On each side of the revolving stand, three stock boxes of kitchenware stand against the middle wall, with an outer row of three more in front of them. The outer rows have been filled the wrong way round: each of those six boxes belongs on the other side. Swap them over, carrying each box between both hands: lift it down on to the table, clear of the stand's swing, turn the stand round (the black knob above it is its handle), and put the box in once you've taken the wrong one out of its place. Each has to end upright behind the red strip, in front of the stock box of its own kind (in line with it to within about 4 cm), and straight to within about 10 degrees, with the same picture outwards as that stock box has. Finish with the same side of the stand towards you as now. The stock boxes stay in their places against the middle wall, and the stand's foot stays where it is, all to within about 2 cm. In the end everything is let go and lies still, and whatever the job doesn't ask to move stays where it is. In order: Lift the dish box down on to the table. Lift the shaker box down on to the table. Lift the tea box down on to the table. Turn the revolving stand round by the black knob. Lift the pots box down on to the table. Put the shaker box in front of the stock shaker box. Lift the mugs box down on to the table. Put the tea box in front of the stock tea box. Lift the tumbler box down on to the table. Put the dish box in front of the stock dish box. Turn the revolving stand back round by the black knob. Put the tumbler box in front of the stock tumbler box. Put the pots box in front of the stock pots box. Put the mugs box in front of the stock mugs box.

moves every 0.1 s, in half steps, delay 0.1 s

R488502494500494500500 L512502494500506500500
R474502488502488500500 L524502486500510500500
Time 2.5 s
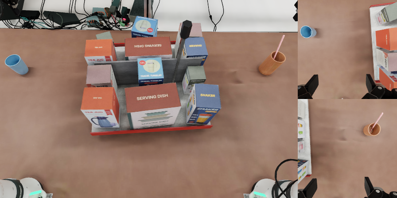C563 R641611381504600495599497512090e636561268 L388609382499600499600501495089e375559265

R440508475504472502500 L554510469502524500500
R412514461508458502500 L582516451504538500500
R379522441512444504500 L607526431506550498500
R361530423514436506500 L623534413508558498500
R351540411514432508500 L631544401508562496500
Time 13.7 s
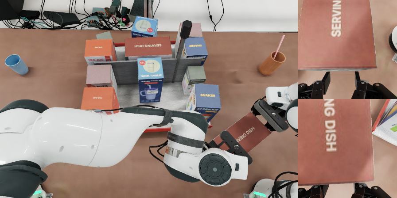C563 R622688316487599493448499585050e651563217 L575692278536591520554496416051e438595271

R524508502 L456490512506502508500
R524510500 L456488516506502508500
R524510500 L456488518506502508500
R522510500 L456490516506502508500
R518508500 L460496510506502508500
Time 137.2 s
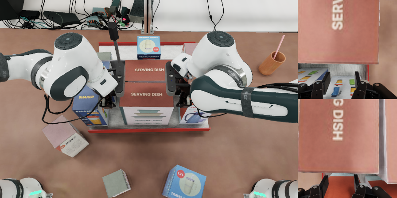C563 R537677337484599499498501600053e621560259 L470678336517599500500499400050e385559258

R494498506
R494494504 L502502504
R494494502 L502502504
R498496498 L502502504
R500498496 L502502504
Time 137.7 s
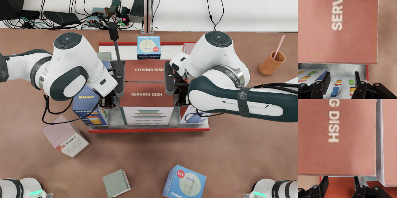C563 R536677338484599500498500600053e620560259 L470678336517599499501499400050e385559258

R500500494 L502502502
R500500494 L502502502
R500500494 L504502502
R500500494 L504502502
L504502502
L504502502
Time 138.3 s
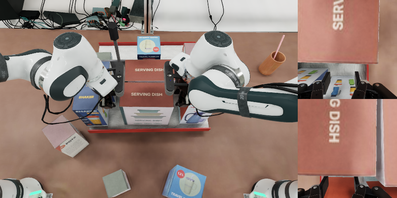C563 R536677338484599499497500600053e620560259 L470678336517599499501499400050e385559258

L502502502
L502502502
L502502502
R500486500 L502490502
R500472500 L502476502
R500446500 L502448504
R502422500 L502422502
R508392492 L500390504500498498500
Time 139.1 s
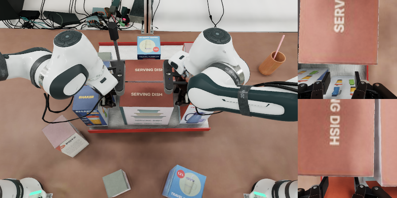C563 R535671339486599499498500600053e623560258 L471673337517599499501498400050e384559256

R514368484 L496366506502494496500
R528346466498502506500 L492346518502484492500
R540334450498500510500 L490336530504476486500
R555330431500500512500 L488332548504464480500
R567330417500500512500 L487332560506458476500
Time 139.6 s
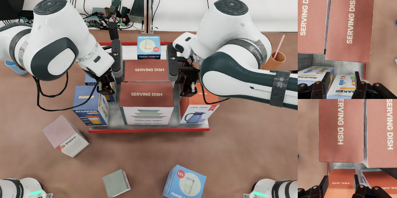C563 R538648336485599499498501600053e634558255 L472648341523597502512499401050e380558250

R577350407500500512500 L487340570508452474510
R581370403500500512500e649516435 L487346572508450472510
R585412405502500512500e641524429 L489362574510448472519
R587452407502500512500 L491374574512448472510
R587502407504500510500 L493400578516446472515
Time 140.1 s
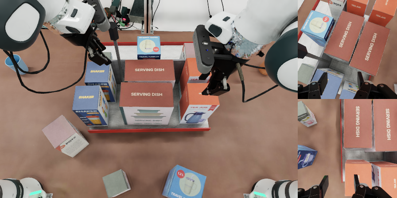C563 R552623320480598498499502600053e659561246 L471618357538590519546499411070e377557245

R587534403502500510500 L495422580518446472505
R587568401502500510500 L499472588520446474505
R585586403504500512500 L503514592520448478500
R575592413506500514500 L509562596520452482500
R567590419508500516500 L515594600520456488500
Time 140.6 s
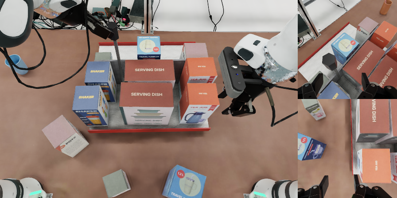C563 R566634306478597495499505600053e676567237 L473614373543579543573497431075e379558248

R551568435508500514500 L519600592518468494500
R538548452508500512500 L523592580514478496500
R522526470508502510500 L519564560510490500485
R510512486508502510500 L512538544506496502485
R504506494508502508500 L506514528506498502472
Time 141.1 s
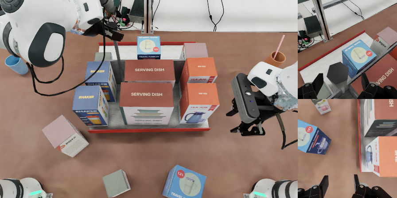C563 R571641299475597495498505600053e685574232 L476630384540576551580497440061e383558256

R502504498508502506500 L504494518506500502486
R502504498508502506500 L502488514508500504487
R502504498508502506500 L502488512506500504500
R504504496508502506500 L500490512506500504500
R506502494506500504500 L498492512506500504500
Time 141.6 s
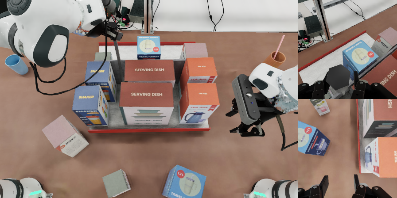C563 R571642299474596498499502600053e686575230 L477630385540576552581498441047e383559258

R504500494 L498494510
R502498496 L500498508
L502500504
hold
R496502504 L504502502500502500491
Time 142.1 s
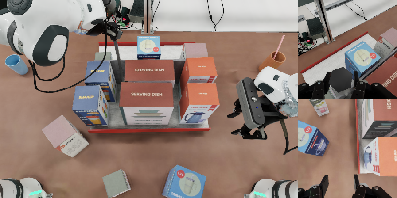C563 R572642298472596500499500600053e689577228 L476629386539575553581500441047e384559258

R496502504 L502502502500500500491
R496502504 L502502502500500500492
R496502504
R496502504
R496502504
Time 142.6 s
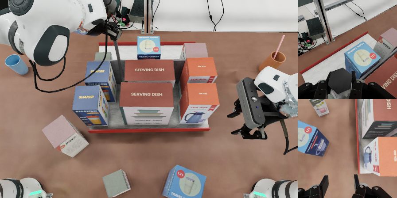C563 R572642298472596500499500600053e688577228 L476629387539575553581500441038e384559259

R498502504
R496502504
R496502504
R496500504
L500500498500500500491
R498496502 L500500498500500500491
R498494500 L500500498500500500491
R500496498 L500500498500502500494
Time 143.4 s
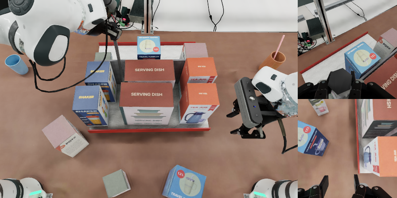C563 R572642299472596500499500600053e688576228 L477629387539575553581500441035e384559259

L500500498500502500494
L500500498500502500494
hold
hold
hold
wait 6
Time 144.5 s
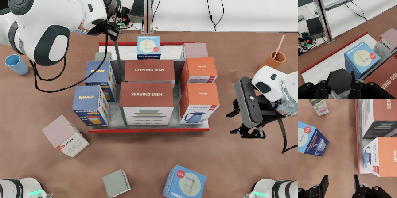C563 R571642298472596499499500600053e688576229 L477629387539575553581500441035e384559259

hold
hold
L502504472498502502465
L503510444496504502490
L507510426496506502490
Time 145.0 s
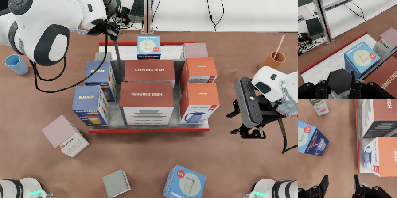C563 R572642298473596499499501600053e688576229 L477629386540575553580500440035e384559258

L513512410496506502490
L517512398496506502490
L523510390496508502490
L531510382496510502490
L539508376496512502490
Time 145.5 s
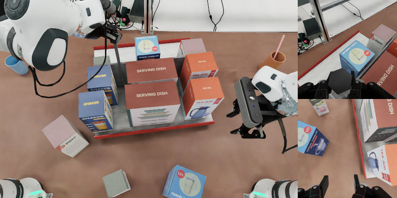C563 R572642298473596499499501600053e688576229 L477629380542575552578500437035e383558254

L551506371496514500490
L559506369496516500490
L573504369496518500490
L583502371496520498490
L599500381496520498490
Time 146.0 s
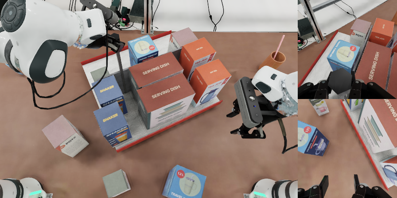C563 R572642298473596499499501600053e688576229 L481629370544575549574500433035e382558249

L615498391494522496490
L625498399494522496490
L633496407496522494490
L639494415496522494490
L643494423496522492490
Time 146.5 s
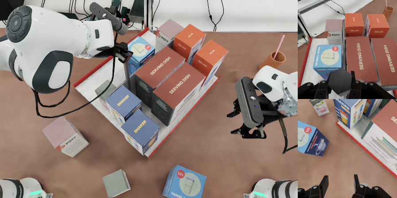C563 R572642298472596499499500600053e688577229 L490629360548575546569500428034e381558246

L500500500500500500466
L500500500500500500466
L482502508500498500466
L480500510
L480500510
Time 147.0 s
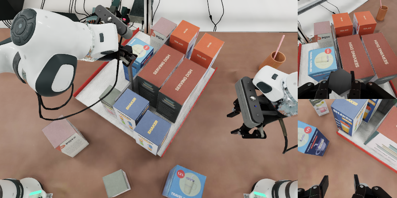C563 R572642298472596499499500600053e688577229 L492629359549575544567500426034e382558246

L480500510
L480500510
L498498492
L514494474500496496490
L538494466498500496490
L560492459496504494490
L572492457496506494490
L582490457496506494490
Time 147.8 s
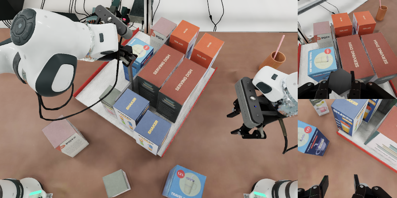C563 R572642298472596499498501600053e688577229 L492629358549575544567500426034e382558246

L594490457496508492490
L602488457498510492490
L612488461498510492490
L620486463498510492490
L626486469498510492490
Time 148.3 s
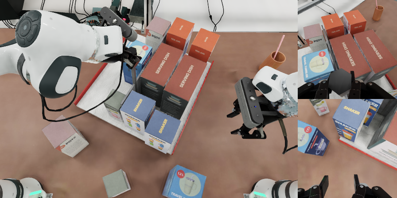C563 R572642298472596499498501600053e688577229 L498629356551575543564500423034e383558248

L632484475498512492490
L634484483498512490490
L636482491498512490490
L634482501498510490490
L634482509498508490490
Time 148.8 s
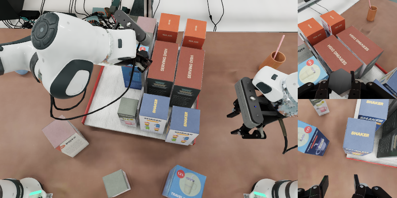C563 R572642298472596499498501600053e688577229 L507629353553575540561500421034e386559253

L630482519498508490490
L626482527498506490490
L620482539498504488490
L612482549500502488490
L607482559500500488490
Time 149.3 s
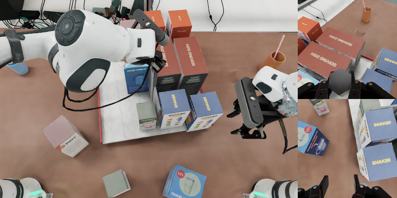C563 R572642298472596499498501600053e688577229 L519629353554575538558500418034e390561261

L599482567500498490490
L593482577502496490490
L585482583502494490490
L579482591502492490490
L571482599504492490490
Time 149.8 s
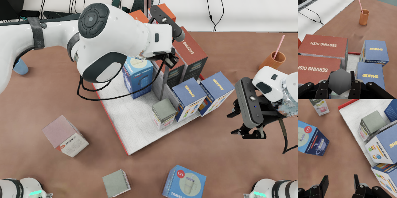C563 R572642298472596499498501600053e688577229 L530629358554575537556500417034e396564271

L563482607504490492490
L555482613504488492490
L547484620504486492490
L541484626506484494490
L531484630506484494490
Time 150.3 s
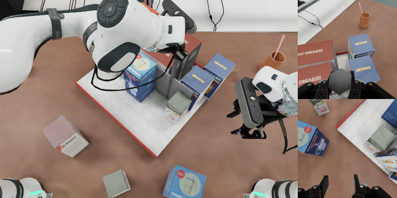C563 R572642298472596499498501600053e688577229 L538629365555575537556500417034e402570279

L523484634506482494490
L515484638508482496490
L507486642508482496490
L497486644508480498490
L489486648508480498490
